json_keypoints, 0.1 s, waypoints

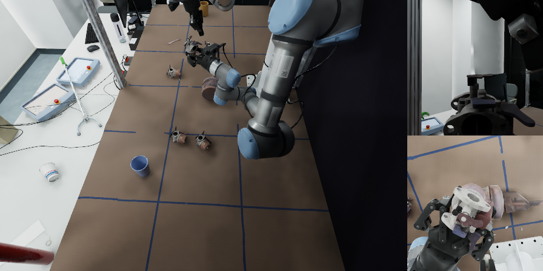R 427 91 446, -30 9 -95, -22 -98 -2, 7. L 479 96 348, 70 -71 1, -71 -70 0, 66. Camera 364 1093 1017, 3 -56 -83, -100 -4 -1
{"right": {"points": [462.7, 80.4, 559.6, 429.5, 104.0, 445.9, 423.7, 78.1, 445.4]}, "left": {"points": [394.6, 181.2, 347.7, 448.5, 65.8, 348.5, 509.5, 126.1, 348.2]}}

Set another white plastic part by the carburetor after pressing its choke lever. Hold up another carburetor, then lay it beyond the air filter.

{"right": {"points": [460.0, 44.2, 603.8, 435.7, 61.1, 487.1, 434.1, 41.1, 486.3]}, "left": {"points": [395.3, 180.8, 348.9, 462.7, 78.9, 347.9, 495.8, 111.4, 347.7]}}
